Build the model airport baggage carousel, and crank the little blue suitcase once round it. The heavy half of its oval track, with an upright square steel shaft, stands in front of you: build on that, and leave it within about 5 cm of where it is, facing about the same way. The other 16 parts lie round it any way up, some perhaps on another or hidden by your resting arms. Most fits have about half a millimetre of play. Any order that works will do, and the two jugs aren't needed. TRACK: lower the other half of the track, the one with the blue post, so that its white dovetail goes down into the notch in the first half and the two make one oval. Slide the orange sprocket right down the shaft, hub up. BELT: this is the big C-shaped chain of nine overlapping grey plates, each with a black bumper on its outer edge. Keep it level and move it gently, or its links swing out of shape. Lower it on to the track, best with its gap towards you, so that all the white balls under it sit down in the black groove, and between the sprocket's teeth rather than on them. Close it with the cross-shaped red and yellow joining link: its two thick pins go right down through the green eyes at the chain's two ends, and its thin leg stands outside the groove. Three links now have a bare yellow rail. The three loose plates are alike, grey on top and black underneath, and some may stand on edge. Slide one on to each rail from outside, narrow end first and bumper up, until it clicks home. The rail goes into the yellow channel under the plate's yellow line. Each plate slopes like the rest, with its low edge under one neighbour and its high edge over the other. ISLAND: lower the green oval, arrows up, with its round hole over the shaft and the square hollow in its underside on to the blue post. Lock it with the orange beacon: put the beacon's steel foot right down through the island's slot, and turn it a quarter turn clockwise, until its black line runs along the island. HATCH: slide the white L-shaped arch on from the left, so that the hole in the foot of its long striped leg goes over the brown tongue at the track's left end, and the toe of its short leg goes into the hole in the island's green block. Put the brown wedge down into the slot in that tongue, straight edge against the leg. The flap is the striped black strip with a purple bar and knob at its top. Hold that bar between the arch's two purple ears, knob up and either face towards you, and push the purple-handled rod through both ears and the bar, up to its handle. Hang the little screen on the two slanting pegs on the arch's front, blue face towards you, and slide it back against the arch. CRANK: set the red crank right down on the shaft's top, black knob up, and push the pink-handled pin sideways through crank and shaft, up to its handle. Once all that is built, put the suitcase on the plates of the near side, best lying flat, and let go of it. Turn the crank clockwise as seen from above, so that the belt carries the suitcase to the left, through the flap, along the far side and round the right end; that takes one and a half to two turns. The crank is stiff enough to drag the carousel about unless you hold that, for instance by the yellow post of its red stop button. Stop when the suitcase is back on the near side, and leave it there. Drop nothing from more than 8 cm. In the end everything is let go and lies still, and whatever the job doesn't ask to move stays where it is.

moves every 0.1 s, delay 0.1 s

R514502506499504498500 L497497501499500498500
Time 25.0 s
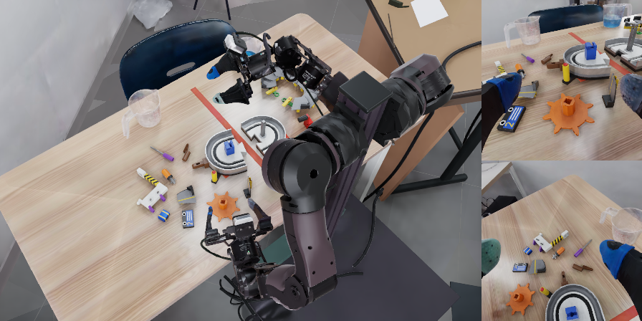C558 R485701429410534473482527595093e575705416 L497743372473499596596509527093e536698309

R528503512497507496500 L494494503497500497500
R522504510498506497500 L494494502
R523506511498506497500e526502505 L494493501499500499500
R530505512497507496500e531502504 L492493502497500497500
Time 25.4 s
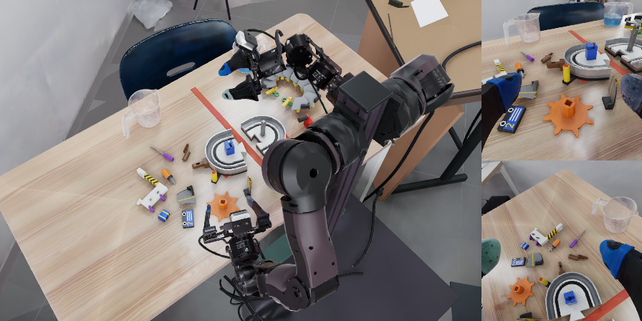C558 R493701432409536479491531595093e582706416 L495742373473504596596506527093e537697308

R537508516498509494500 L491491503497500497500
R536508515497509495500 L489489504496500496500
R536508515497509495500 L487487505495500494500
R537508515497510495500 L485484505495500494500
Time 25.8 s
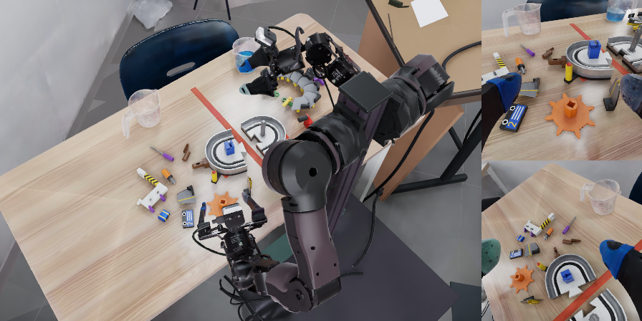C558 R506703438410541489504534594093e592707416 L491739375473512595596499528093e536694305

R537506515497510495500 L485483506494500494500e487487487
R537507514497509494500 L484482506493500493500e481485485
R536507515497509494500 L486483507493502493500
R536507514497509495500 L486483507493502493500
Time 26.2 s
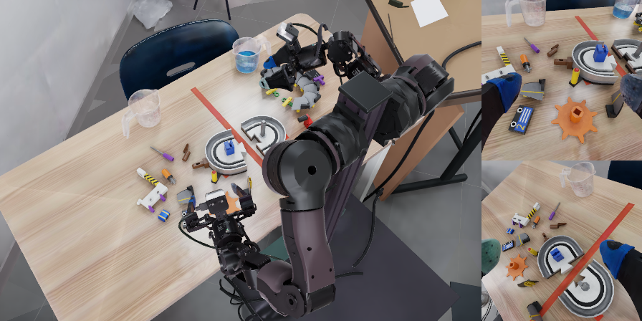C558 R520705444412547499519537591093e602706414 L485733377474525593595491529093e532690301

R537507514497509495500 L485482508493501493500
R537507514496509494500 L484481508493501493500e472486491
R537507514496509494500 L484481508493501493500e468484492
R537506514497509494500 L486482508492503494500
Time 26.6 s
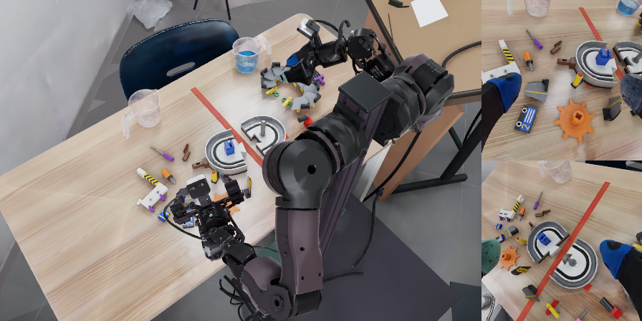C558 R534706450415553508532539586093e611704411 L479728379477538590593481532093e524686299

R537507514497509494500 L485482509493502494500
R536506514497509495500 L484481509494501494500
R536506513497509495500 L483480510494501494500
R536506513497509495500 L483480510494501494500
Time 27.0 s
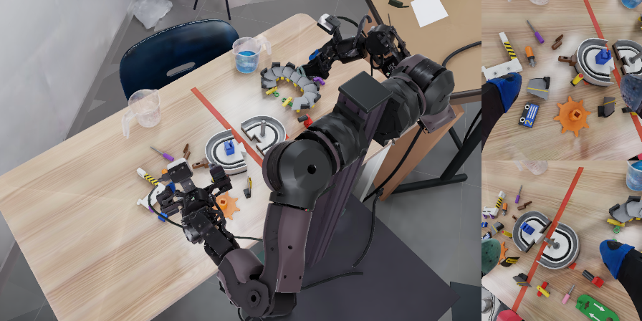C558 R548708456421559516545539580093e617702409 L473722382483551585590472534093e513682299

R535506513496509495500 L484480510494501494500
R532506513496508495500e505499494 L486482509494501495500
R527506511497507496500e503500495 L488484508496502497500
R521503509498506498500 L489487506497501498500
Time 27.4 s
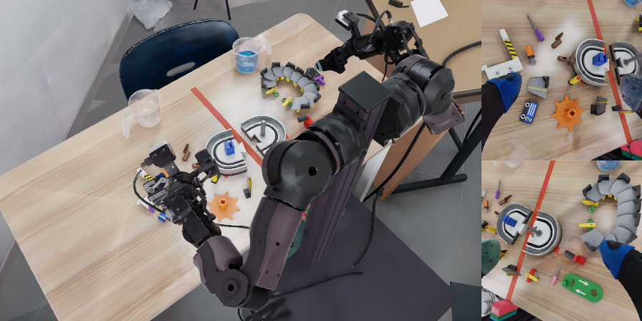C558 R560709461427564522557539573093e620700406 L468716385490559580587466536093e504679301

R513503504499503498500 L492491504e495507506
R511502503499503498500 L493492504498501499500e497511507
R511502504499503499500 L493491504499500498500
R511502504499503499500 L493491505
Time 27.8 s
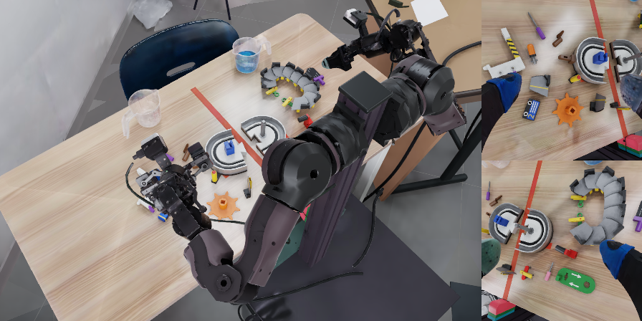C558 R564710463429566525561539569093e621700406 L465714386492562578586465537093e501680303

R510502503 L495493504499500499500
R509501503499501499500 L496495503e498512507
R509501503499502499500 L496494502499500499500e500516509
R508501503499502499500 L495492504
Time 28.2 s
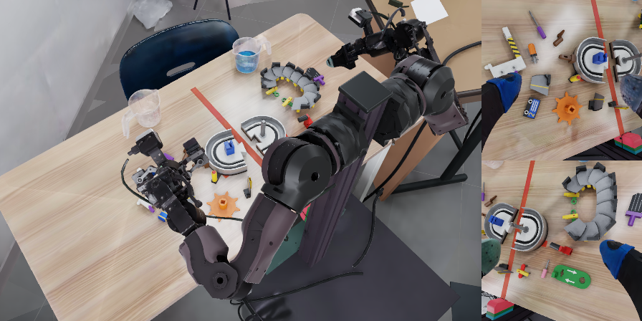C558 R567711464431567526563539567093e622700405 L464713386494565576585464538093e499681305

R508501502 L495493504500500500500
R505501502 L498496502
R502501501 L498497502e501509505
L499498501e502510504
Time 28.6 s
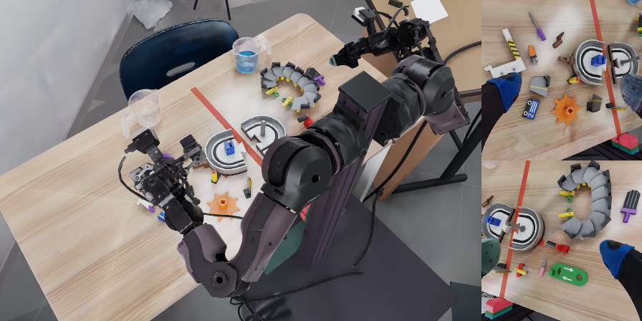C558 R569711465432568526564539566093e622699405 L463712387494566575585464538093e499683306

L499497502
L499497501
L499497501
hold
hold
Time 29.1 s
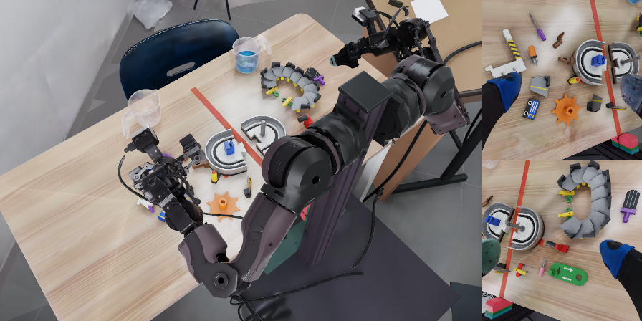C558 R569711465432568526564539566093e622699405 L463712387494565576585463538093e500685307

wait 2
R504499493497505498500 L505500494499496497500
R508499487494508497500 L510499489497492495500
R511498480493511497500 L517501483495489492500
R513499478491513497500 L518501482494488492500e524518499
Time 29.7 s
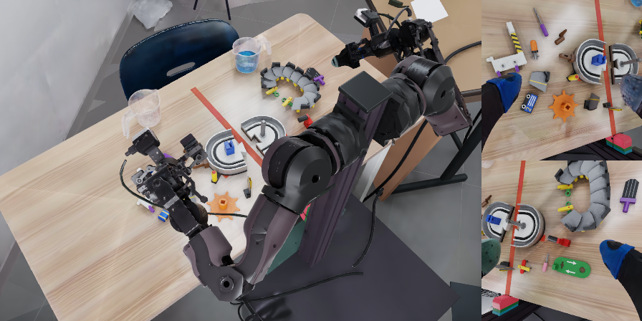C558 R572710459437573528573542554093e624699402 L467711382490570571576460551093e504688306

R508500484494508498500e509495487 L513501487496492495500e520521505
R507500488496507498500e510492489 L510498492500493496500
R508500487495507497500 L508497491499493496500
R507499487495506498500 L509500490497494496500
